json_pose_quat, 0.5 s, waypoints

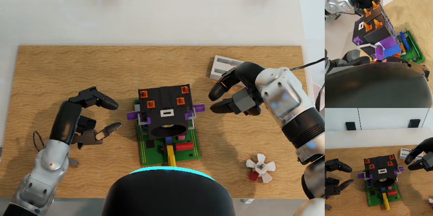R 323 -68 120, -34 83 -44, 86 8 -51, 26, tips -30 67 135, -29 100 127, -56 40 57. L 279 121 127, 28 -93 -25, 96 29 2, 27, tips 2 65 132, 5 100 134, 43 42 57. Camera 0 0 859, 38 4 -92, 9 -100 -1
{"right": {"position": [0.323, -0.068, 0.120], "rotation": [0.507, -0.661, -0.534, -0.150], "gripper": 0.026, "thumb": [-0.030, 0.067, 0.135], "index": [-0.029, 0.100, 0.127], "middle": [-0.056, 0.040, 0.057]}, "left": {"position": [0.279, 0.121, 0.127], "rotation": [0.494, 0.478, 0.631, -0.359], "gripper": 0.027, "thumb": [0.002, 0.065, 0.132], "index": [0.005, 0.100, 0.134], "middle": [0.043, 0.042, 0.057]}}

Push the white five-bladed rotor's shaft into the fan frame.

{"right": {"position": [0.326, -0.071, 0.122], "rotation": [0.497, -0.667, -0.534, -0.154], "gripper": 0.033, "index": [-0.029, 0.099, 0.126]}, "left": {"position": [0.279, 0.124, 0.128], "rotation": [0.493, 0.476, 0.636, -0.355], "gripper": 0.033, "thumb": [0.002, 0.066, 0.131], "index": [0.005, 0.099, 0.134]}}
